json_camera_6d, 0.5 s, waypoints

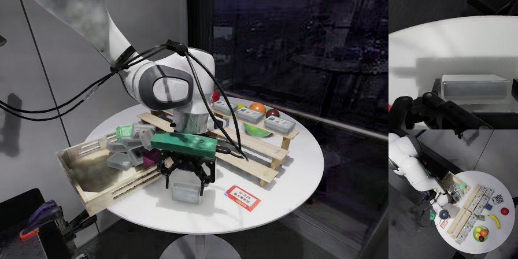R -25 161 567, -9 96 28, -97 -15 20, 83. Camera 453, -1 -87 -49
{"arm": {"position": [-0.025, 0.161, 0.567], "rotation": [-0.233, 0.250, -0.940, -0.968, -0.147, 0.201], "gripper": 0.083}}

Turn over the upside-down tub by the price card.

{"arm": {"position": [0.000, 0.166, 0.570], "rotation": [-0.196, -0.237, -0.952, -0.967, -0.114, 0.228], "gripper": 0.084}}
